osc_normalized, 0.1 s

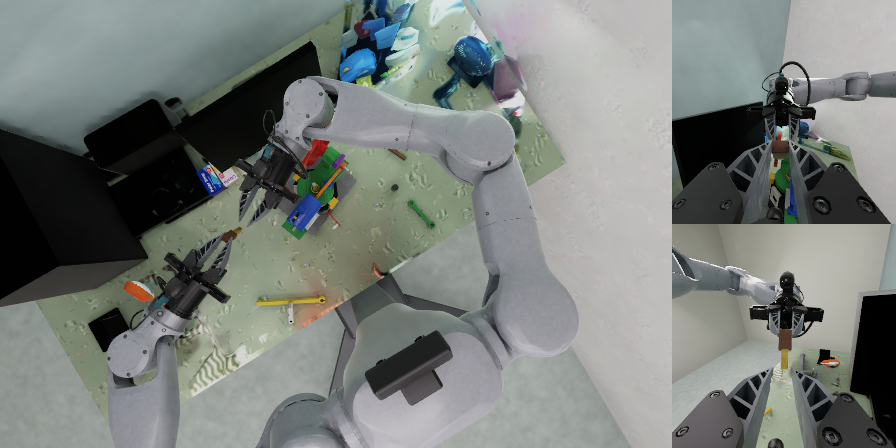R 371 131 340, -46 87 -16, 88 44 -14, 18. L 353 180 359, 43 -90 -9, -89 -44 15, 16. Camera 247 5 1154, 4 -2 -100, -50 -87 0

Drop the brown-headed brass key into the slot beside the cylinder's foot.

[-0.004, 0.007, -0.004, 0.000, 0.000, 0.000, 0.57, 0.000, 0.000, 0.000, 0.000, 0.000, 0.000, 1.00]
